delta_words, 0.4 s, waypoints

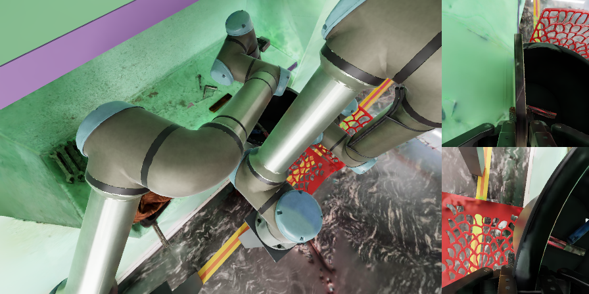R 349 853 458, -16 98 13, -75 -21 63, 20. L 155 671 629, 35 92 17, 70 -13 -70, 13. Camera 745, 0 90 44, 100 0 0

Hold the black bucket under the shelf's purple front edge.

R right 0 close 20 L left 17 up 22 away 2 tipaway 2 tipleft 2 close 13
